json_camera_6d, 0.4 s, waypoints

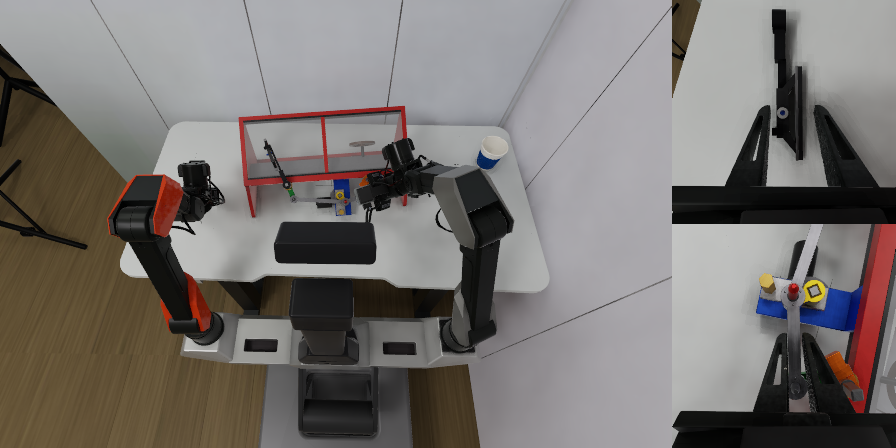R 70 -76 964, -65 17 74, -29 -96 -4, 12. L -408 -92 1044, -37 -29 88, 93 -8 36, 37. Camera 892, -2 -48 -87
{"right": {"position": [0.070, -0.076, 0.964], "rotation": [-0.699, 0.244, -0.672, -0.293, -0.955, -0.042], "gripper": 0.012}, "left": {"position": [-0.408, -0.092, 1.044], "rotation": [0.030, -0.955, -0.296, 0.927, -0.084, 0.365], "gripper": 0.037}}

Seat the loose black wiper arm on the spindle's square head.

{"right": {"position": [0.077, -0.077, 0.958], "rotation": [-0.699, 0.243, -0.672, -0.293, -0.955, -0.040], "gripper": 0.026}, "left": {"position": [-0.416, -0.099, 1.058], "rotation": [0.035, -0.955, -0.296, 0.923, -0.082, 0.375], "gripper": 0.037}}
